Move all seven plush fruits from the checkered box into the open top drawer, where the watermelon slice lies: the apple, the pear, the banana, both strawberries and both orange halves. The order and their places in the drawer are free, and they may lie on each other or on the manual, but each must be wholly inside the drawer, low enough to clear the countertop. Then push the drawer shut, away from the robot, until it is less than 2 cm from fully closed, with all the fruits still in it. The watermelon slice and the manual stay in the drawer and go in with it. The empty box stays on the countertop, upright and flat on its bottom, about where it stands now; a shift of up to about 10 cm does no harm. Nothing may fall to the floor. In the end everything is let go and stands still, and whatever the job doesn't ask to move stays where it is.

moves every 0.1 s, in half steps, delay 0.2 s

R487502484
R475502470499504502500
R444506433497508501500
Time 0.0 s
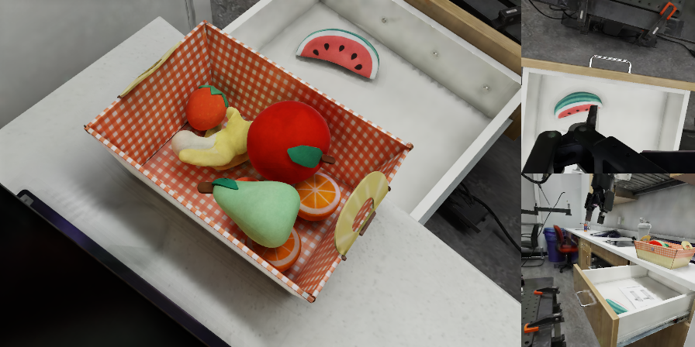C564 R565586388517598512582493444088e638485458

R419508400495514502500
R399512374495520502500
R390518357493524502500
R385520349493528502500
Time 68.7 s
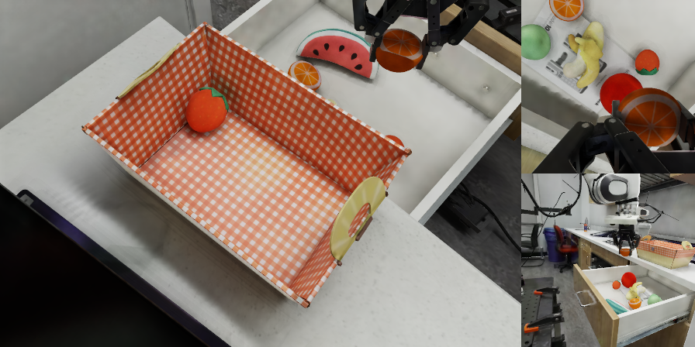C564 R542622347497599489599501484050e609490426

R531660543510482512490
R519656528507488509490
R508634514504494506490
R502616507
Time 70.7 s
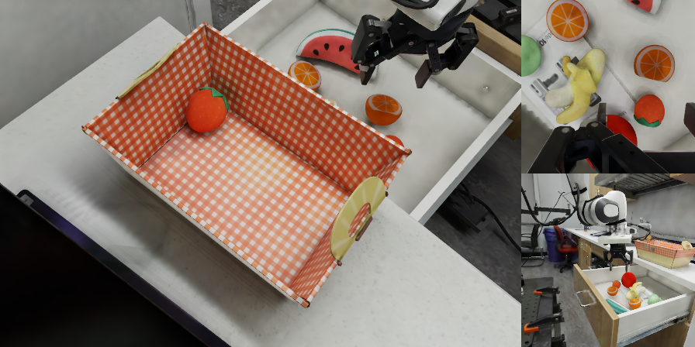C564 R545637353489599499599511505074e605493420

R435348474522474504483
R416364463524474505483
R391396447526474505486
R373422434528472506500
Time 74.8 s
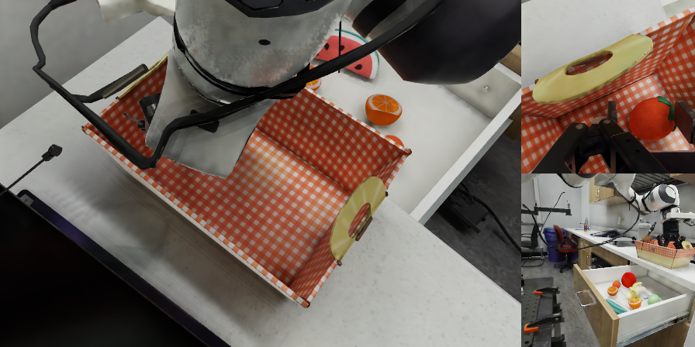C564 R487619327483592536590500543058e578538390

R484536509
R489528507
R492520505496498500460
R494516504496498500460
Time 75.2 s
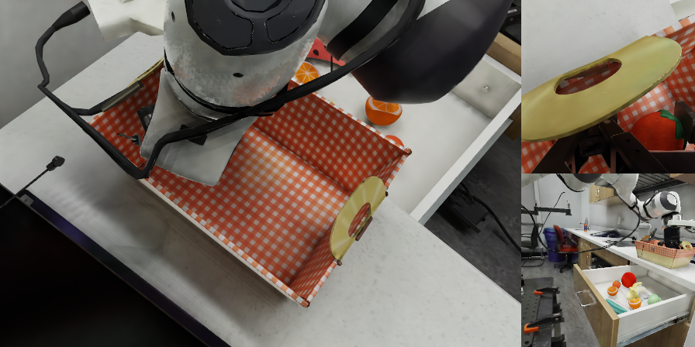C564 R485626329484592537591499542058e577541390

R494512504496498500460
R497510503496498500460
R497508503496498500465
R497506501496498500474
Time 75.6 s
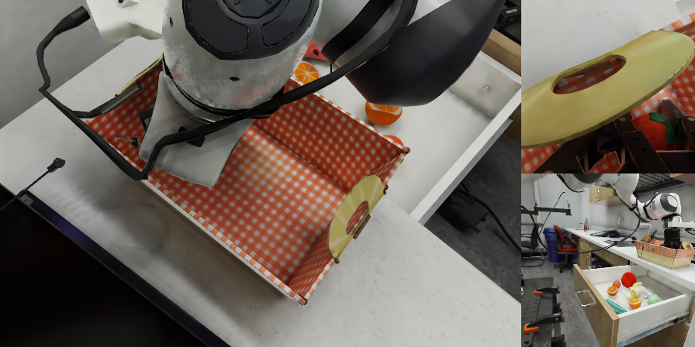C564 R484628330484592536591499542031e576542390

R503488497496498499484
R510466491498498499494
R521424484496498500500
R530384477495498502500
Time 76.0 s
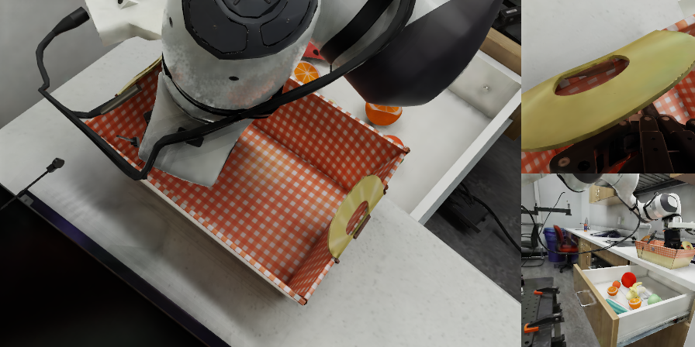C564 R484628330484592536590499543000e576541391

R542354479492498505500
R548338486491500507500
R550350497491500507500
R552366509493502506500
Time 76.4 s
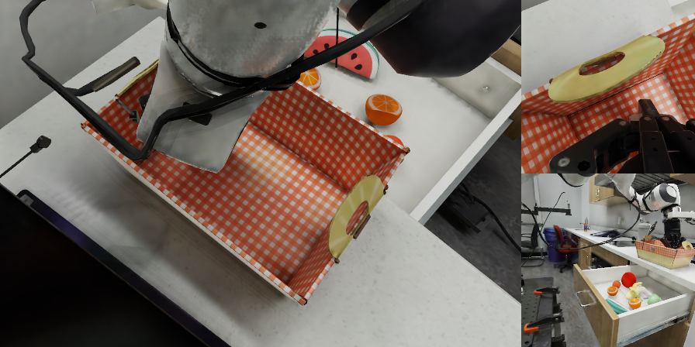C564 R485614325480593532590504544000e579535391

R548402515496504505500
R541432517
R532466516
R526488516
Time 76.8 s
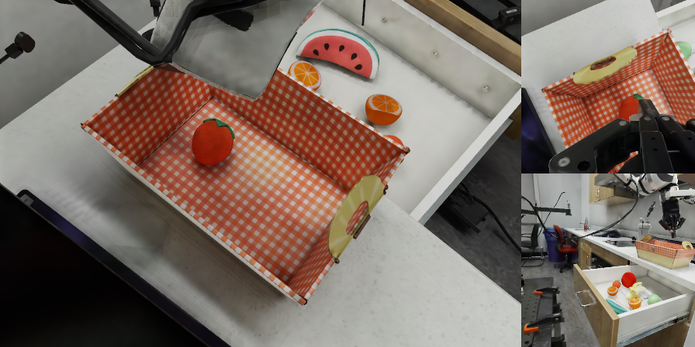C564 R489594323475593527589510545000e584524394

R520498514
R519500511
R518498509
R516496508
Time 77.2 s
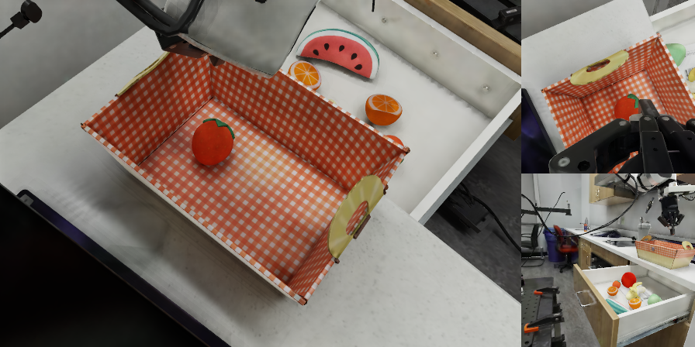C564 R490591324476593528589510544000e586521396

R515494506
R511494504
R508496503
hold
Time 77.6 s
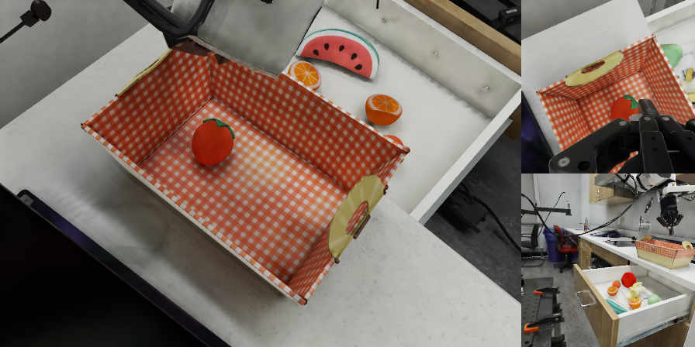C564 R492591324476593529590510543000e586519396

hold
R496502499
R496502499
R494502498
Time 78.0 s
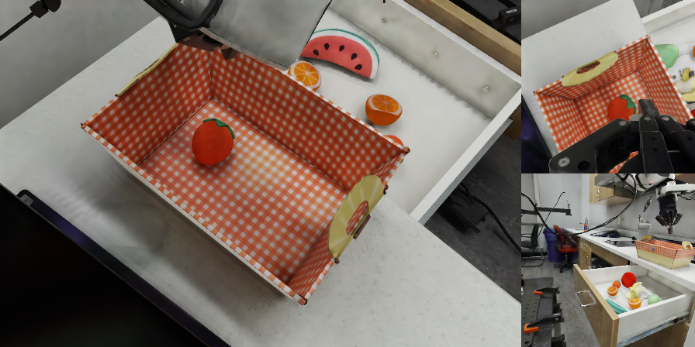C564 R493591325476593529590510543000e587518397

R494502498
R494502498
R495502496
R497502497
R498502495
R498502495
R497502497
R497502497
R497502497
R497502497
R497502497
R493516489494510500540
R490528479489520500540
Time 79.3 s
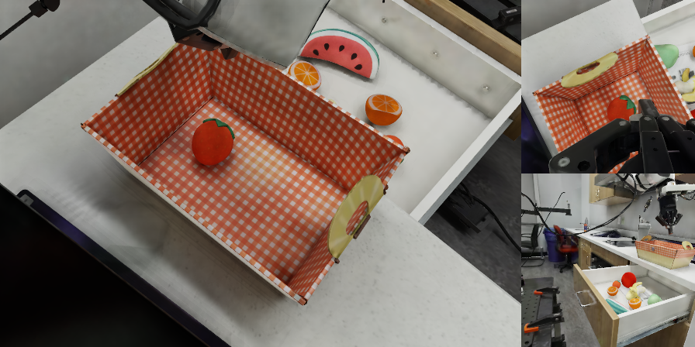C564 R493591325476593529590510543000e587518397

R489542472483532500540
R492550465478540501540
R492550465475546499540
R493546466475548499536
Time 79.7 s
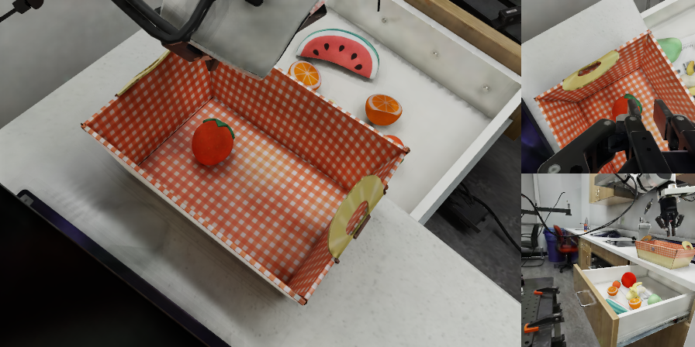C564 R491594324477593527593513534026e585520396

R494542470475548499527
R495540473475550499518
R496540477475550499509
R497542480475550499500
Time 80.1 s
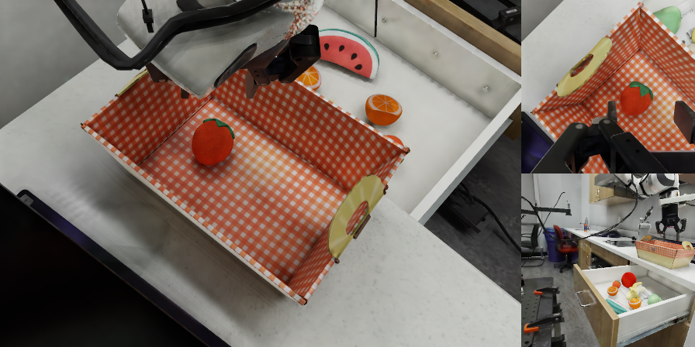C564 R490601320482596522598516510062e582525395

R497544486475550499500
R499548491475550499500
R500556500477550500500
R502564505477550500500
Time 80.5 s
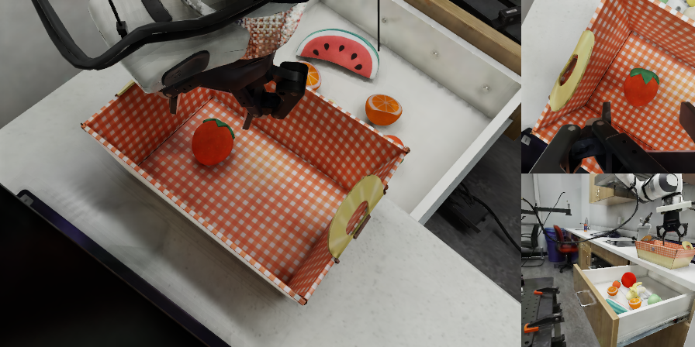C564 R488608317485598514597517484067e580527395

R503572510484536498500
R504576512490524498500
R504570512494512498500
R503564510497508497500
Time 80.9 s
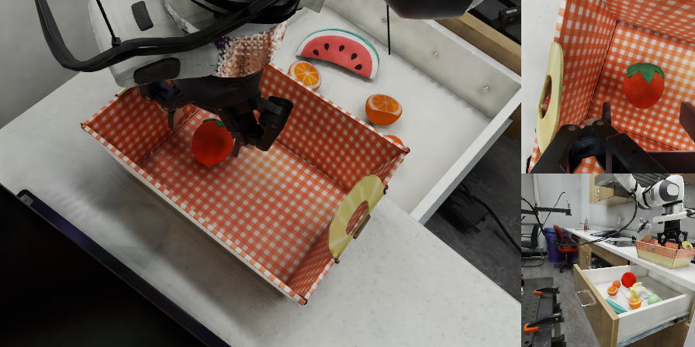C564 R487617317486599507592515463067e579527396

R504548508497506497500
R502534507
R502520505498504499460
R502512505498504499460
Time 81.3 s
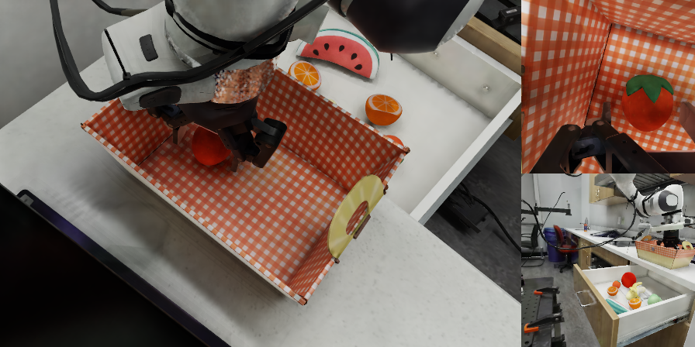C564 R487627318487599506591514460067e578530395

R504506506498502499460
R504504506499502497460
R506502507499502497460
R506504507499502497465
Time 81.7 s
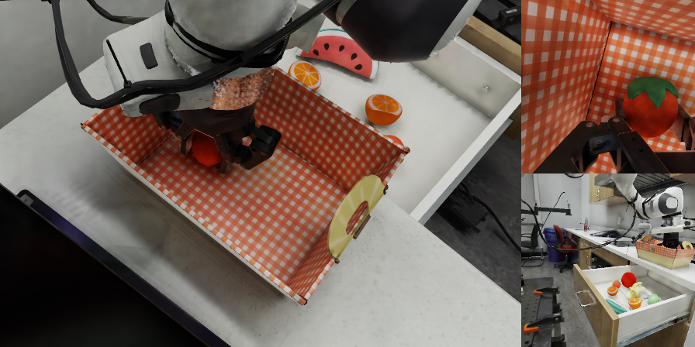C564 R486629318487599506590514460040e577531395

R510484508499502497468
R514464507499502497468
R522422510501502498468
R532380512
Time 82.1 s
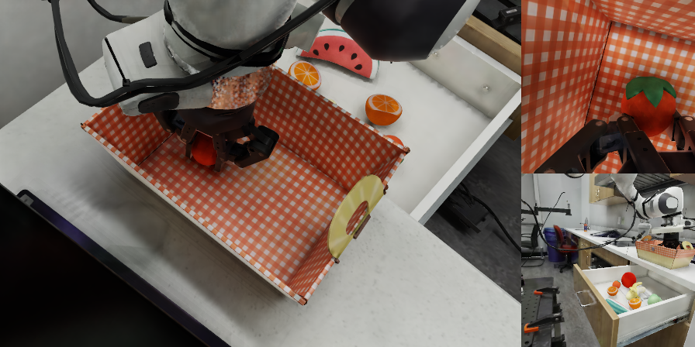C564 R486628318487599505590514459032e578530395

R542350518
R549334524
R551346529
R550364531
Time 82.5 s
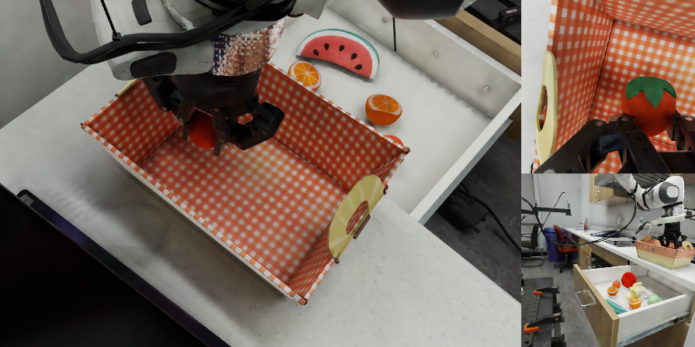C564 R487614317486599504590515459032e580525397

R544402531
R539432527504500495490
R532464522504500495490
R527484520504500495490
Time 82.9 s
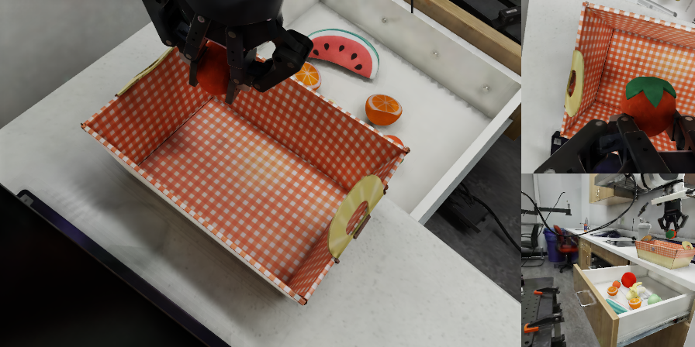C564 R491594318485599504590515458032e584516401

R523494519504500495490
R521496518
R520494516
R520492516
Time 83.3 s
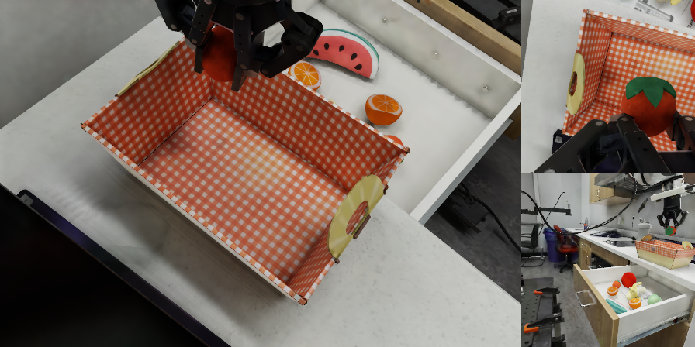C564 R492592319486599504590515459032e586515402

R519490513
R514492509
R509494505
R503498503
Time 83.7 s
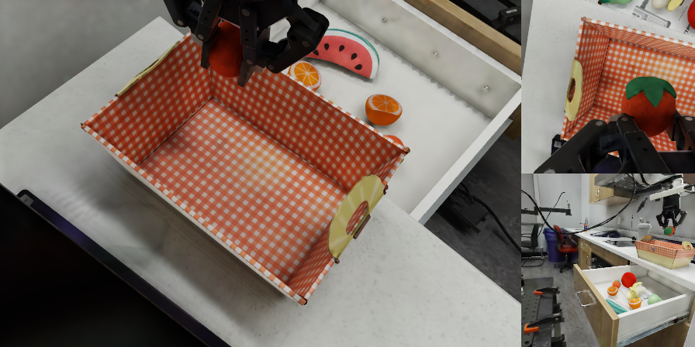C564 R493591320487599506590514458032e586514402

hold
R498504499
R497504497
R497502497
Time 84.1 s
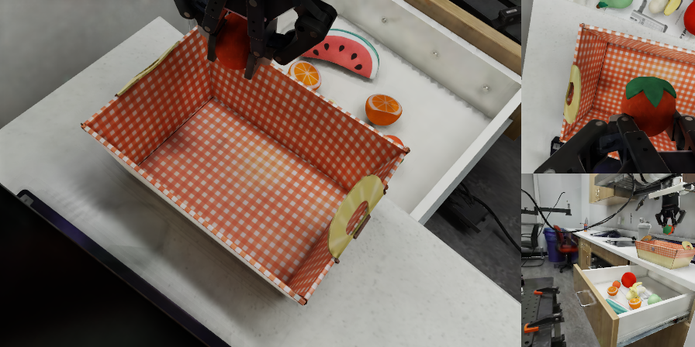C564 R495591321488599506590514458032e587512402

R496500494
R496500494
R496500494
R496500494
R496500494
R496500494
R496500494
R496500494
R498502495
R497502497
R497504497
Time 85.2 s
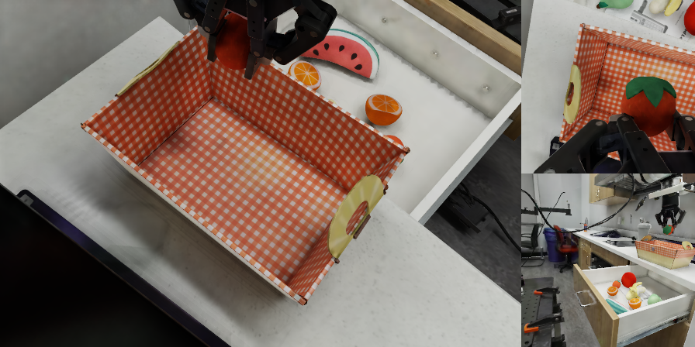C564 R494591321488599506590514459032e587512402

R497504497
R516506508
R535508521
R576512547497502501490
R617514575496504500490
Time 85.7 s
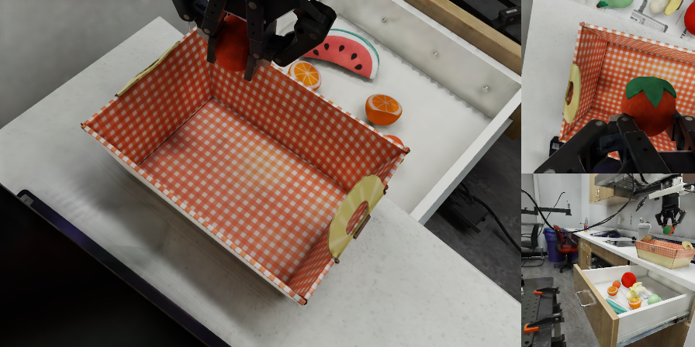C564 R495591321487599506590514459032e588512403

R653512601496508500490
R678510619496510499490
R689516629496512500490
R690526634495512502490
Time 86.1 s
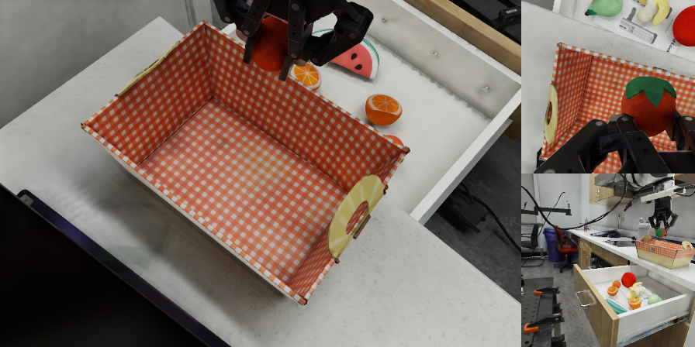C564 R505595325488599504590513458032e594504408

R686542632495512502490
R680556630496510505490
R666574623496510505490
R656588615495510507490
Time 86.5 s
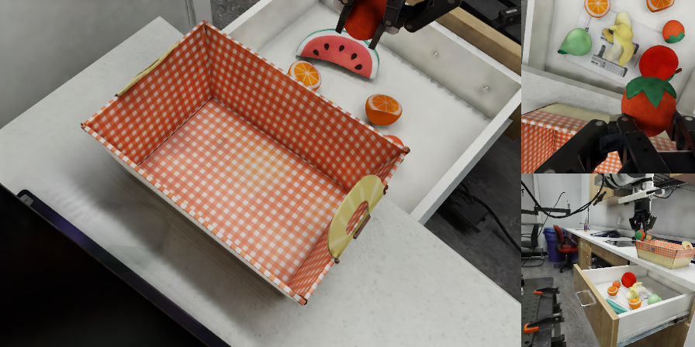C564 R528599339490600502588510454032e608492422

R635608603495510507490
R618622590495510507490
R601636578495510507490
R588646567495508507490
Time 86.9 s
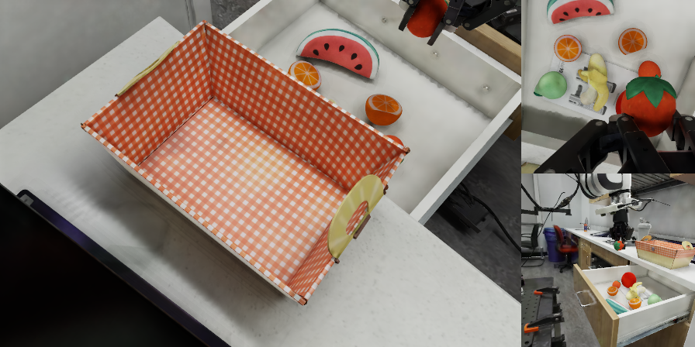C564 R548614352490600500586508450032e616487431

R576654555496508505490
R565662543497506503490
R547658530497506501490
R529652519
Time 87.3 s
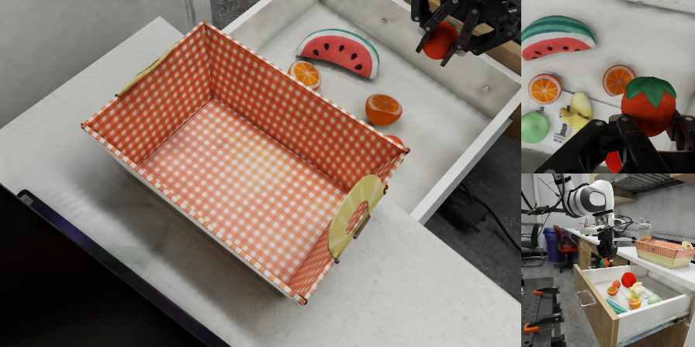C564 R560635360488599499584509446032e614489428

R516632510
R509614503
R506584496
R505560493
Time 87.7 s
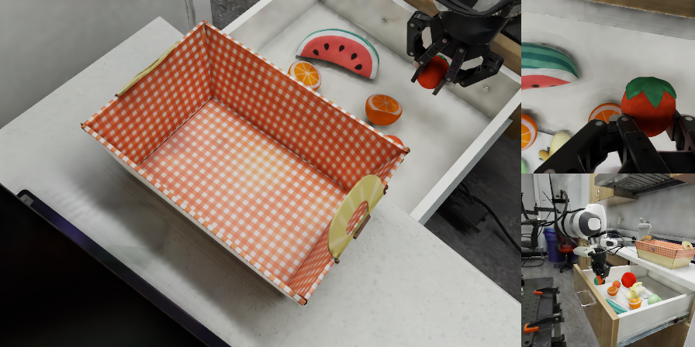C564 R564656364488599498583509444032e604496414

R504536495499500502531
R505520498499500502531
R506508500499500502531
R508502501497500501524
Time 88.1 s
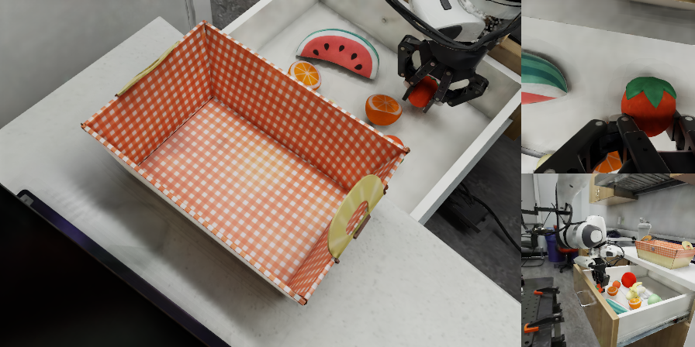C564 R563666364488599499583509444036e600503404

R510480502497500501515
R512460502498500499505
R511414504
R512370507
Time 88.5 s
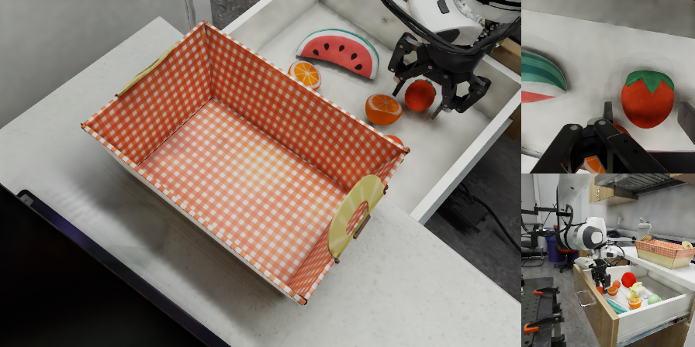C564 R563666363487599498583509444064e600503404

R516332521504504495500
R522308540507506492500
R536312577511506487460
R546326606513506483460
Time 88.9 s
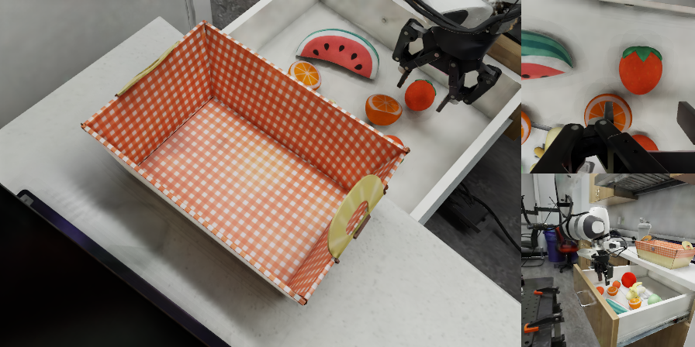C564 R561653360489599498581508442063e604496415

R556372644513508481460
R561410670514510480460
R563458683513512481460
R562490685511512481469
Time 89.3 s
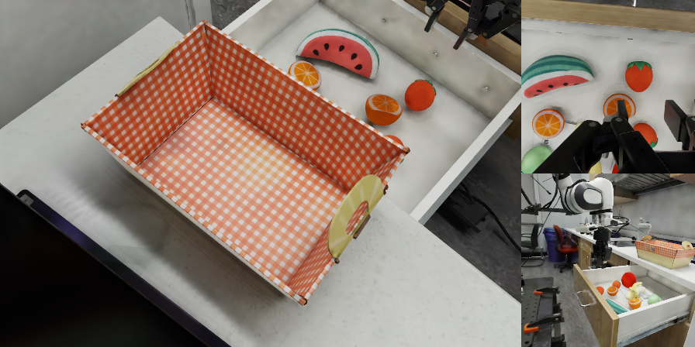C564 R564631370498600504578504438036e619486435

R557528659510510484479
R551554634507508486489
R543574592506506489500
R529584560502502494500
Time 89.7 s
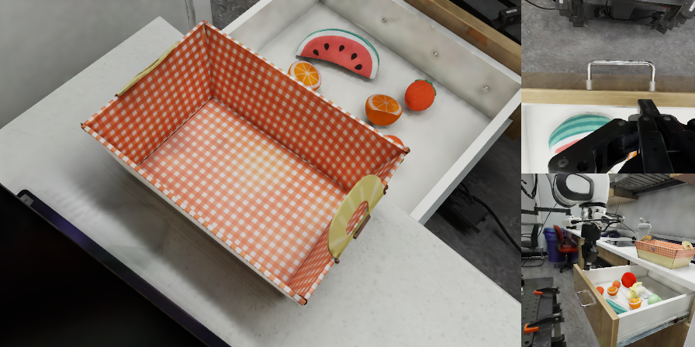C564 R570630394508599510574501433001e627484446

R517584534
R511580521
R507564515
R504550512
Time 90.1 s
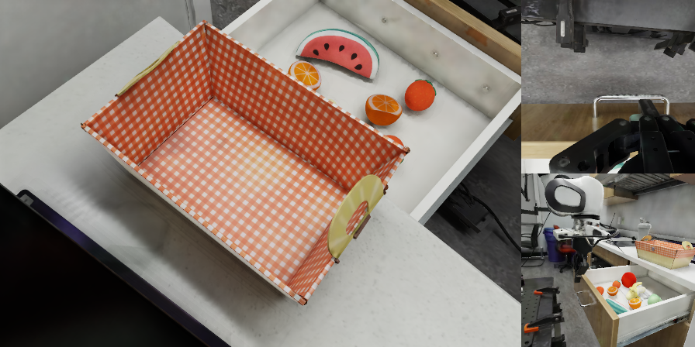C564 R574640402511599511573500431000e623485443

R502530511
R501514509
R499504508
R499500508
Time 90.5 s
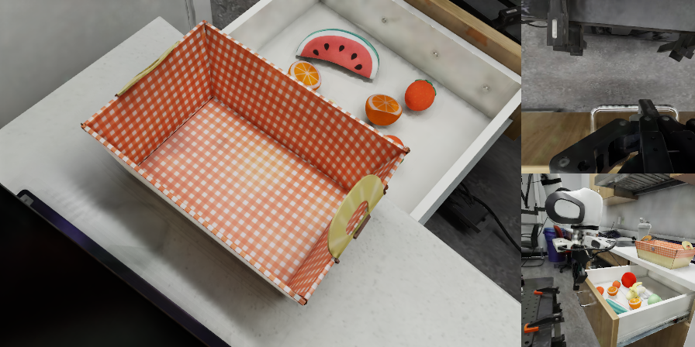C564 R575647403512599512573499431000e616486437

R499500508
R501500509
R501500509
R504500508
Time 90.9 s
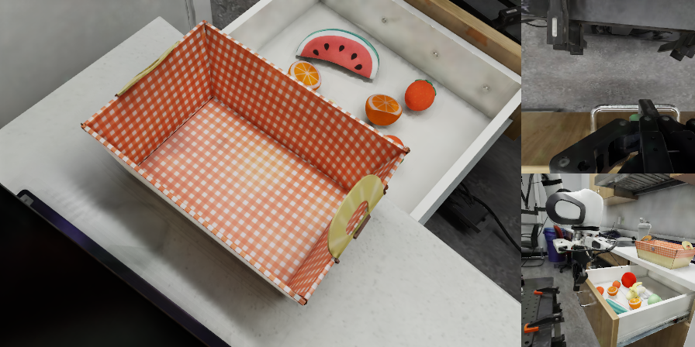C564 R574648402512599512573499431000e616486436

R504500506
R504500506
R503500503
hold
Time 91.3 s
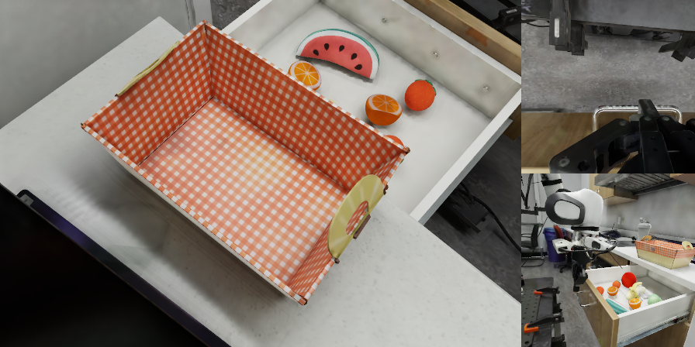C564 R574648403512599512573499432000e615486437

hold
hold
hold
hold
hold
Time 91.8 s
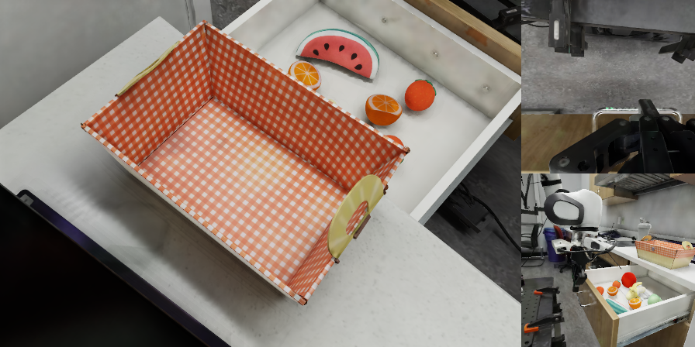C564 R575648403512599512573499432000e616486437

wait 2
R491494490499502502500
R482494480498502506500
R472496471495502507500
R468498465495502507500
R465502462495504507500
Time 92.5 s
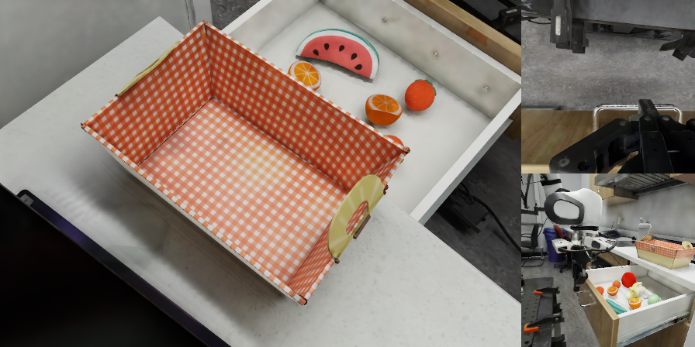C564 R573647403510599511574500432000e616486437

R464506459495504507500
R458510451493504506500
R453516442493504508500
R435518423488504510500
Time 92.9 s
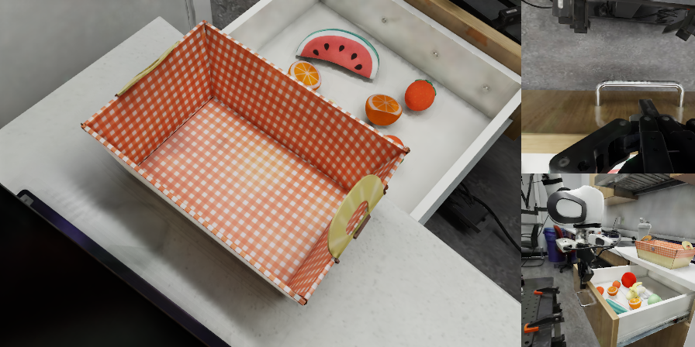C564 R569646399506600507574500433000e616486437

R422518405484504513500
R426518407485504512500
R423520402485502512500
R424522400484502513500
